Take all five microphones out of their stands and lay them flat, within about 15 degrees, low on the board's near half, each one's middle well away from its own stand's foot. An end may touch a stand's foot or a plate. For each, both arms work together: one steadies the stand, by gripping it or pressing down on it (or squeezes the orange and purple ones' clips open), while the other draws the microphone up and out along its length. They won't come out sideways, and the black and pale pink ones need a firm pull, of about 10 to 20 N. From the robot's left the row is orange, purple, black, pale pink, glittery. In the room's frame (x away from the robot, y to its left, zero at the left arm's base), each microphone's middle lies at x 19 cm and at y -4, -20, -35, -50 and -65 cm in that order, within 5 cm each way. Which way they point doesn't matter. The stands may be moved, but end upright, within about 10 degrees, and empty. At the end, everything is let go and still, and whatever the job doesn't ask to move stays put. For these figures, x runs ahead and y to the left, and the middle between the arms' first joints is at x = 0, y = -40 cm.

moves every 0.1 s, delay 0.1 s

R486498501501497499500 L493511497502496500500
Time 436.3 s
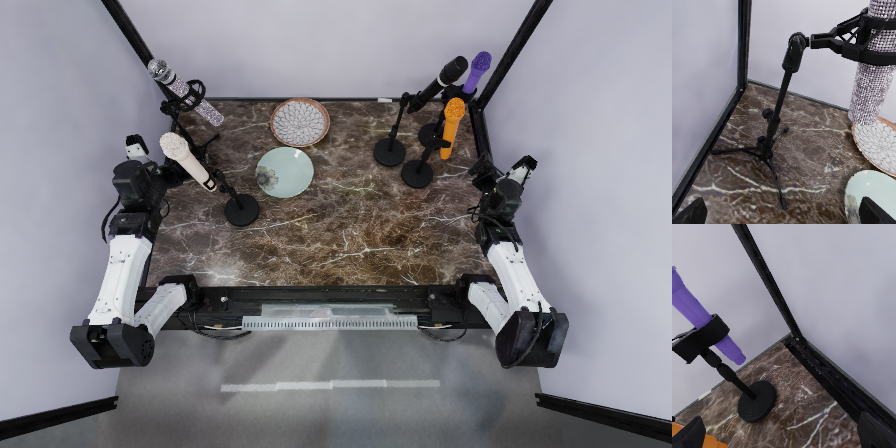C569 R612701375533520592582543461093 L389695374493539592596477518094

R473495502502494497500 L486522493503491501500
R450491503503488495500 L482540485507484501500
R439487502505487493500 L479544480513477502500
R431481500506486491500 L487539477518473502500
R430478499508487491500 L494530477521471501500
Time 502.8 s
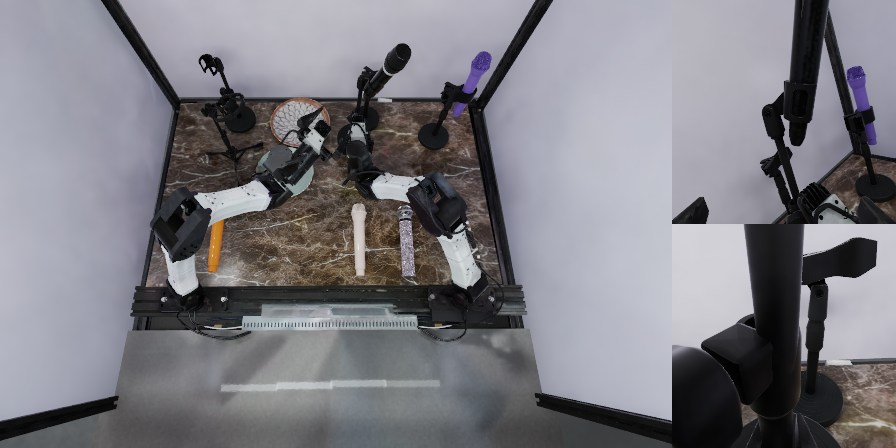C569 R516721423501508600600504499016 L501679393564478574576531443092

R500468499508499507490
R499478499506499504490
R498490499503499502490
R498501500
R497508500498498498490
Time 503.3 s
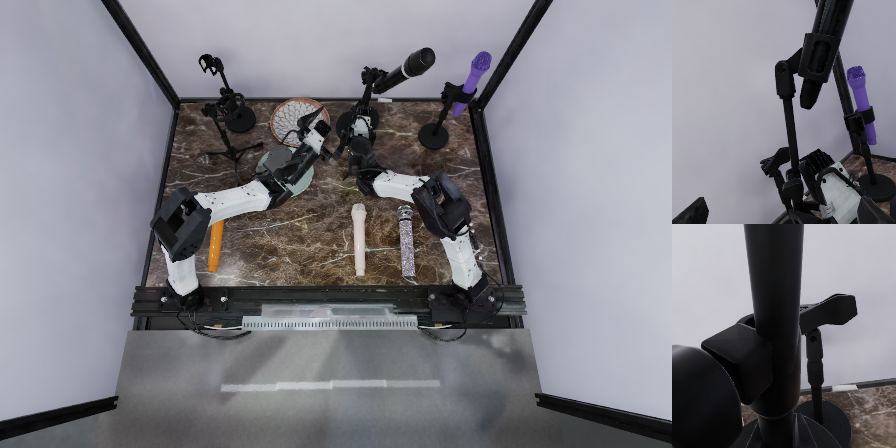C569 R517710423502499600599513498016 L501679393564478574576531443092

R497511500497498497490
R497511500497498497490
R497510500497498497490 L509490501
R498510500497499497490 L518481502
R498510500497499497490 L532463503
R498509500498499498490 L544457504
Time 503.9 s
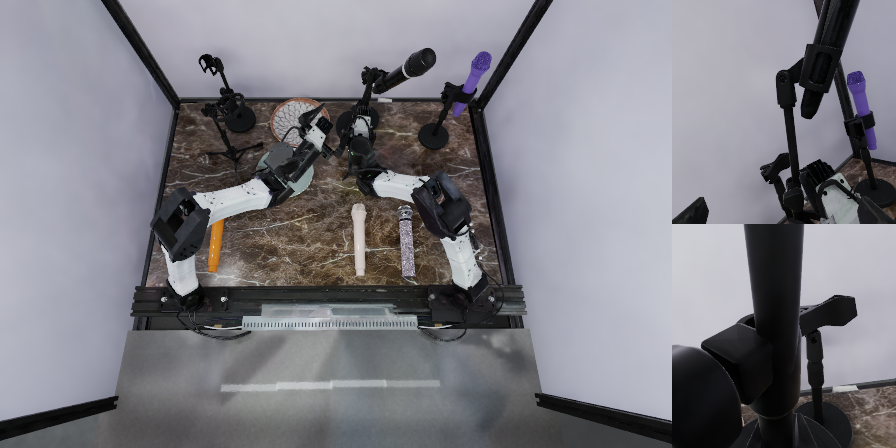C569 R517711423502500600599512498016 L504670393564475572576530443092

R498508500 L553464508498499504500
R499506500 L558480513495498508500
R500506500 L557500517492497511500
R500506500 L554510519492497513500
R500505500 L545517518492497514500
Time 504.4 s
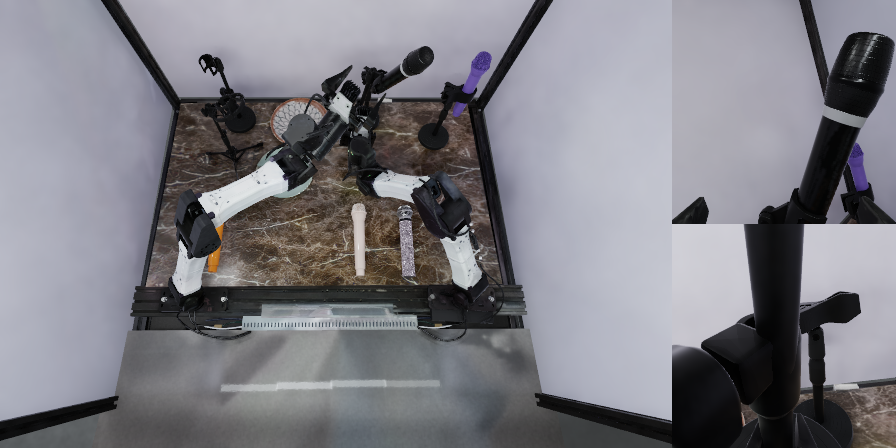C569 R516711423501500600599511499016 L522642392563466570578526443092

R500505500 L540521517493497513500
R500505500 L531529515493497513500
R501505500 L526534514494497513500
R501505500 L524538512495498512500
R501505500 L521538511496499511500
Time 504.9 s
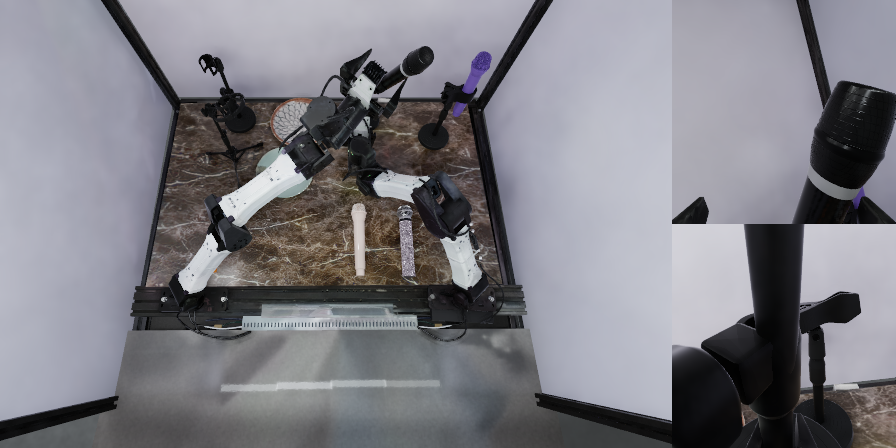C569 R516711423501500600599511499016 L529635394562469572578527444092

R500505500 L519539510496499510500
R500505500 L517540510496499511500
R500505500 L515535509497499509500
R500505500 L513530508498499507500
R500504500 L513529508498499506500
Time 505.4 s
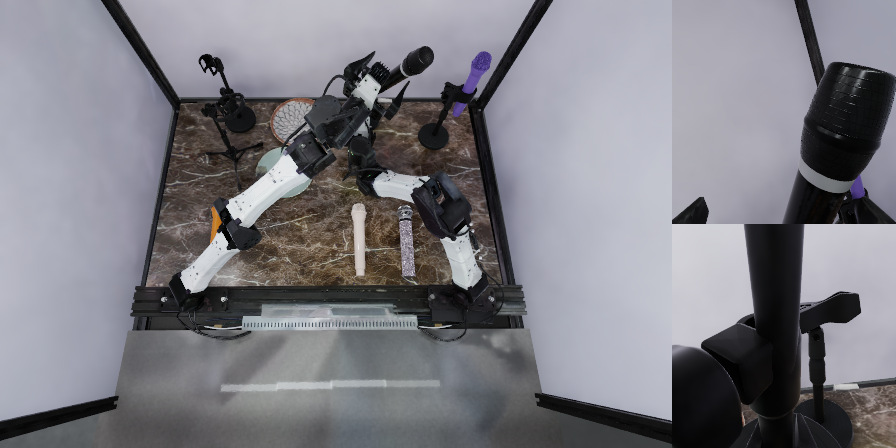C569 R516711423501500600599511499016 L530638394564472572577529443092

R500504500 L512527507498499505500
R500503500 L509521505498500504500
R500503500 L504508502
L499496499
L497491498
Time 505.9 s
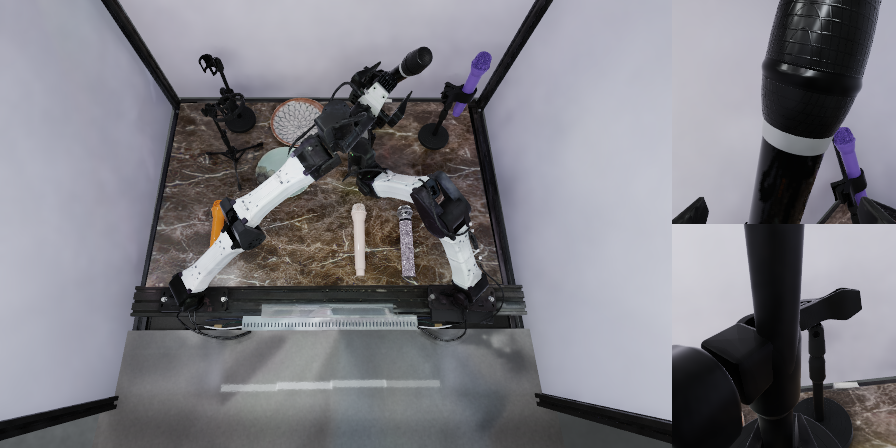C569 R516713423501501600599511499016 L534647397565479573575532443092

L497491498
L497492498
L497492499
L497492499
L497492499
L497492498
L497493498
L497493499
L497494499
L498494499
L498495498
L498495498
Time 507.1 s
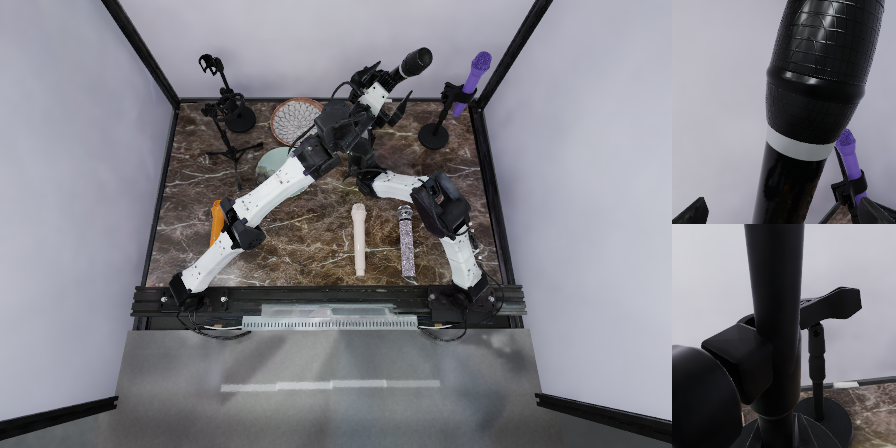C569 R516713423501501600599511499016 L534647397565478573575532443092

L498496499
L498496499
L498496499
L499497499501500500460
L499497499501500500460
L498497499501500500460
L499497499500500500460
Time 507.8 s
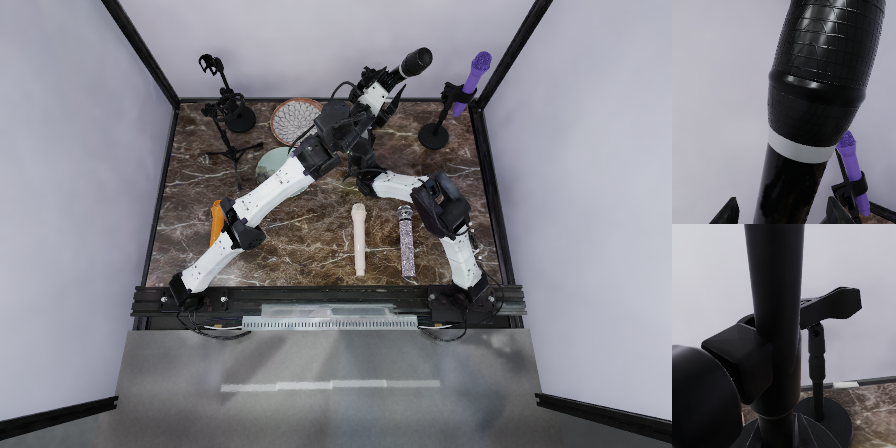C569 R516713423501501600599511499016 L534646397565477573576532443048

L499498499500500500460
L499499500500500500465
L499499500500500500465
L501485486503501498465
L501485486503501498490
